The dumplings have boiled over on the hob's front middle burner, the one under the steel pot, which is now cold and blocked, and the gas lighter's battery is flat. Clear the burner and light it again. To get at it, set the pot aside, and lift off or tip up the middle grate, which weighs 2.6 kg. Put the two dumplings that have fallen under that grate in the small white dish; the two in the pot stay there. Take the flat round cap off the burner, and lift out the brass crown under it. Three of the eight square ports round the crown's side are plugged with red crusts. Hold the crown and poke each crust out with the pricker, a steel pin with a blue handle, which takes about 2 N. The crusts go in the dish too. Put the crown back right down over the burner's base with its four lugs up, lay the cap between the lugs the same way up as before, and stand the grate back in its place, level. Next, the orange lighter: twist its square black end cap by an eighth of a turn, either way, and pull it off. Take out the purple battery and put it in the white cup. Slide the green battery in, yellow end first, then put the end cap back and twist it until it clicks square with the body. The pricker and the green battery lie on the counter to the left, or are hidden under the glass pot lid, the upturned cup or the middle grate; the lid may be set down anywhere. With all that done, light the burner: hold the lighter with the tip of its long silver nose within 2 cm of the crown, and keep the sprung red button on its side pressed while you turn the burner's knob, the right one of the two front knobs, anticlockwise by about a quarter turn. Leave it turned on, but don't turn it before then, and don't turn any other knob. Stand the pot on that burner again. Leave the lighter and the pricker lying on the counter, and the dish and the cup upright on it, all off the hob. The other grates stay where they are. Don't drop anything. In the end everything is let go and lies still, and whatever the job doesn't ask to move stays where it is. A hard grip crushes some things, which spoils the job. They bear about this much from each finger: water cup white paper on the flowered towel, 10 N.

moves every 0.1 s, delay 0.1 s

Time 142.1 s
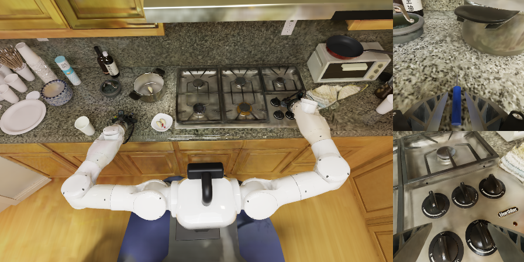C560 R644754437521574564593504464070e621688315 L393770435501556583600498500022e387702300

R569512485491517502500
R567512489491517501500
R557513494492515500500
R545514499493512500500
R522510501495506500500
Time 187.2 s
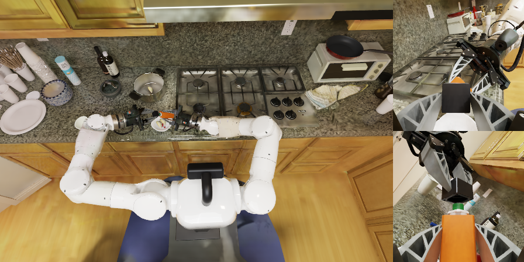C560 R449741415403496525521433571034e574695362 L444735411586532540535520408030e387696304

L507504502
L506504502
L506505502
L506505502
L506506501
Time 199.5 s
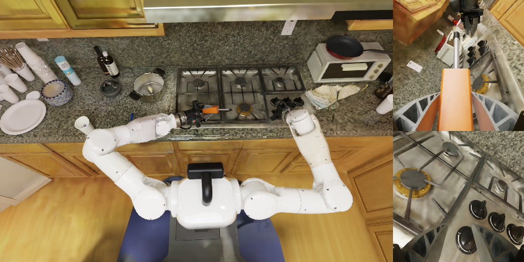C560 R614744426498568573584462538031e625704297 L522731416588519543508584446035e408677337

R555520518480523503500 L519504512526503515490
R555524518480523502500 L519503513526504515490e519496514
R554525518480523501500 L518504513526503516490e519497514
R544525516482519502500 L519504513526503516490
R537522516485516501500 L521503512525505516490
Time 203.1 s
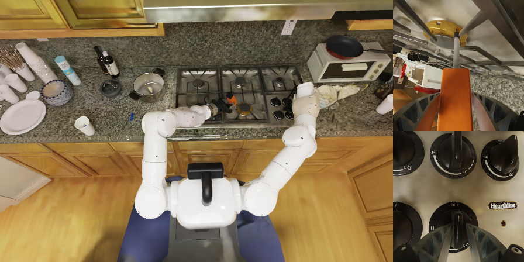C560 R648772437519593531598480501013e602690345 L553752446573535559433522571035e463673357

R501500499499500500488
R501500499499501500488
R501500499500501500488
hold
hold
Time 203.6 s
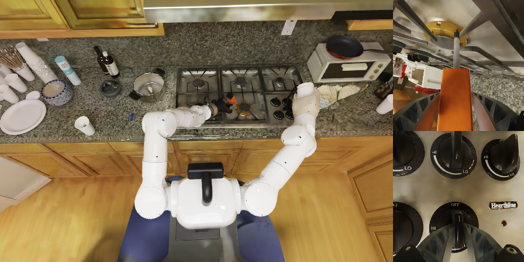C560 R648772436519593530598479501013e601690346 L554752446573535559433522571035e463673357

hold
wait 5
R500500499498493498490
R500500499497485495490
R500500499496482494490
R500500499496483494490
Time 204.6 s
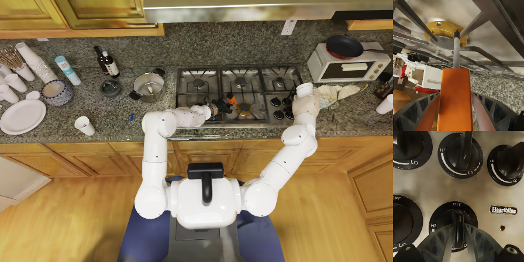C560 R648772436519593531595475518013e601688345 L554752446573535559433522571035e463673357

R500500499495483494490
R500500499495482494490
R500500499496483495490
R500501499496483495490
R500501499496483494490
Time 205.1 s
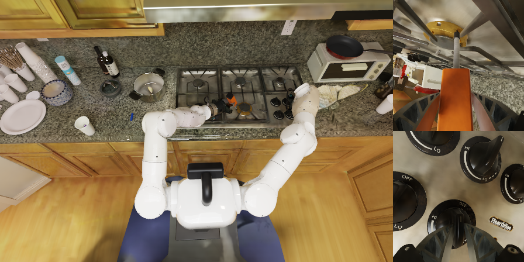C560 R648772436519593531581468549014e600687346 L554752446573535559433522571035e463673357

R500501499496482494490
R499501499495482494490
R500501499495483494490
R499501499495483494490
R499501499496482495490
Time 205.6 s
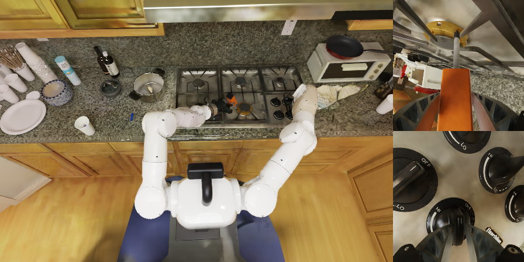C560 R649772436519593530560464571014e599686346 L554752446573535559433522571035e463673357

R499501499496482495490
R499501499496483495490
R499501499495483494490
R499501498495482494490
R499501498496482494490
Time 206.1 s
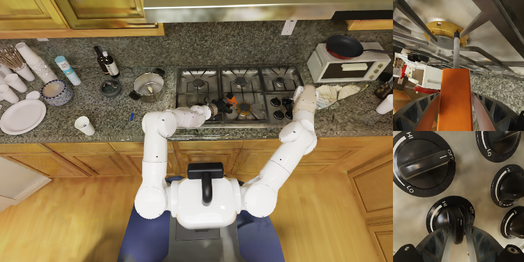C560 R649772437520593530527465590014e599684346 L554752446573535559433522571035e463673357

R499502498496482495490
R498502498495482495490
R498502498495483495490
R498502498497490497490
R499502498498497499490
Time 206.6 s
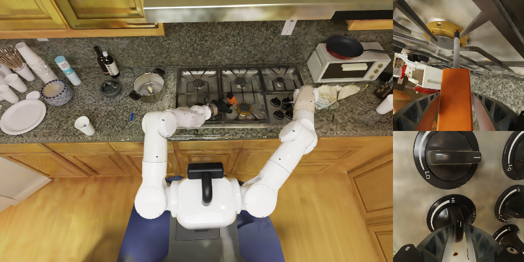C560 R649772437520593531498469595013e598683346 L554752446573535559433522571035e463673357

R499502498
R498502498
R498502498
R499502498
R499502498
R499502498
R499502498499500501516 L494486499
R499502498499500501516 L488471498
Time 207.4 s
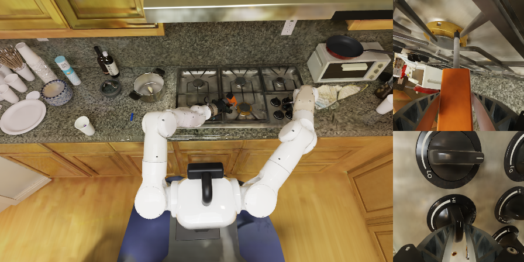C560 R649772437520593530498470595015e598683347 L553752445573536558433522571035e462671356

R499502498500500500513 L481463498499499499490
L479465496497498498490
L467474489488493492490
L457479485481489486490
R501485500 L450487483478487483490e440492483
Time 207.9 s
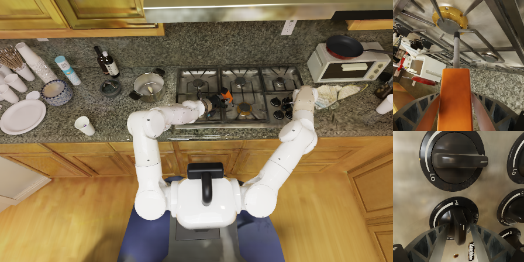C560 R648772436520593530498470595028e598682346 L542738442572537559430534563035e451662349

R500471500 L451490484477487483490e441498481
R500465500503507503500 L450494485477485484490
R499468498506514506500 L451494487478484484490
R499477495508521509500 L451498487477484484490
R498485492509525511500 L450500489478483484490
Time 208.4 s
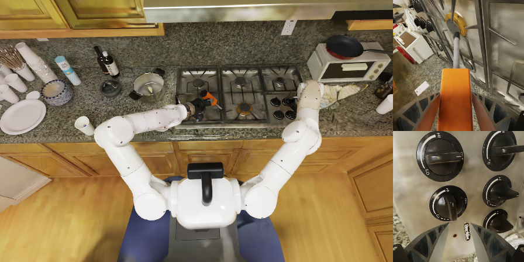C560 R649760435519593531513466593028e599677343 L517734434567541562435572523035e425660338

R498490490510526512500 L451500489479483485490
R497489490511527512500 L451501489479482485490
R497489489511527513500 L451501491479481485490e461517469
R497489489510526513500 L452503490480481485490e464521469
R498490489510527512500 L454503491481480485490
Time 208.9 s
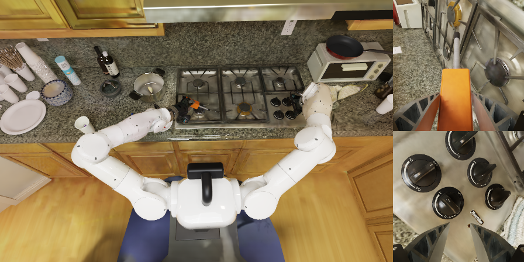C560 R649754429517590539566460563028e606671330 L490736428557550566461586469035e405666322

R497489490511527512500 L454504492482479485490
R496489488511526512500 L453505493483478485490
R497489487510526512500 L453506493483478485490
R496489487510526513500 L455506493484478485490
R496489486511527513500e521520467 L455506494485477486490
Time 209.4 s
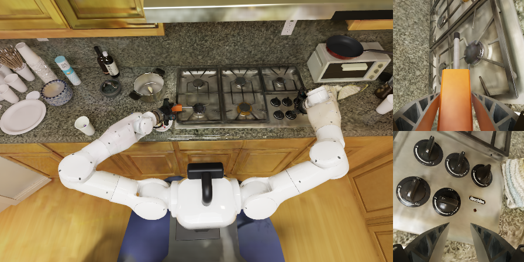C560 R649748424520587545592468521028e614672317 L468739424545557569498578437035e395675309

R496490484511527513500 L456508494486476486490e483534478
R494490482510526513500 L456508495487475486490e485537481
R494488479510526513500 L458508495488475485490
R494486477511526513500e508514469 L458508497489475486490
R493487473509522511500e505509467 L456510498491474486490
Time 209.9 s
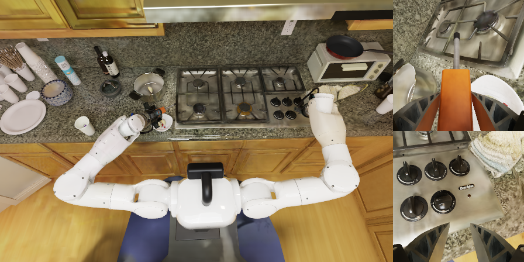C560 R649743415526583549594489469028e622682303 L444744421527566570546555430035e388690299

R493481473508515507500 L455510499492473487490
R493483489506507503500 L458511500493473486490
R493488501504501501500e496488493 L457511501494472487490
R497496502e494481498 L457512501495472488490
R502499496 L456513501496472489490
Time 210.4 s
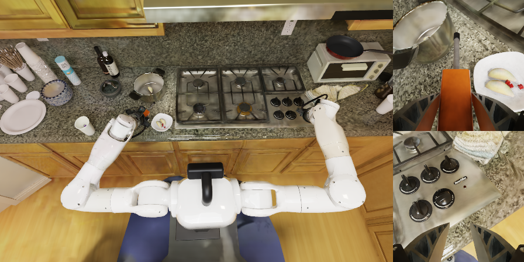C560 R647739408527581552587503451028e623684293 L421750420508572569585532458035e386707296

R501498498 L456516502497471489490e500499500
L454518501497470490490
R498500500e495485500 L453519501499470491490
Re493481500 L456519503500470490490e502516508
R502499498 L457524503501470491490e504521511
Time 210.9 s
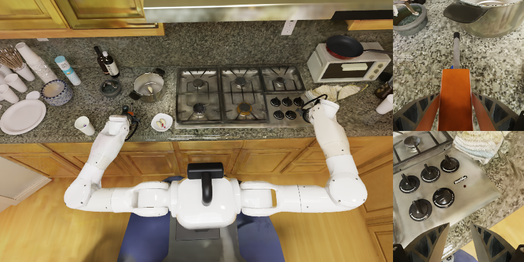C560 R647739407527581551587502451028e622679292 L398757420485575565599513507035e387712298

L456523505503469492490
L465528504502474493490
Re494485501 L470528505502478494490
Re493483501 L483526503502487496490
R503499498 L494525501501495498490
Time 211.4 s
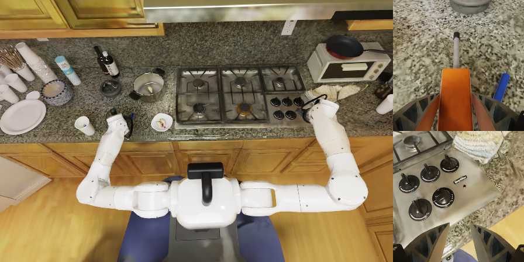C560 R647739407527581551587501451028e621676292 L379769422466575557586501550035e390724304

L499520499
L500516499
Re495490502 L499508499
Re495490502 L500505500
L499502500
